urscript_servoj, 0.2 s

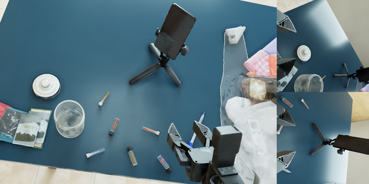R joints 26 -26 -17 -158 -54 70 -19, 364 -207 168, 76 21 -61, 24 -97 -3, 56. L joints 29 16 28 -149 -11 42 -60, 365 283 179, 72 -40 -57, -61 -76 -23, 57. Camera 123 -1 868, 41 -10 -90, 10 -98 16
servoj([0.4559, -0.4498, -0.3012, -2.7558, -0.9467, 1.2209, -0.3349]) # right
rq_move(116) # right
servoj([0.5094, 0.2771, 0.4869, -2.5980, -0.1942, 0.7265, -1.0415]) # left
rq_move(113) # left

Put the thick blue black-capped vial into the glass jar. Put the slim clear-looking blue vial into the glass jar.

servoj([0.4722, -0.5447, -0.3010, -2.7250, -0.9569, 1.1978, -0.3018]) # right
rq_move(184) # right
servoj([0.5886, 0.4522, 0.4602, -2.5006, -0.1949, 0.3447, -1.0826]) # left
rq_move(183) # left
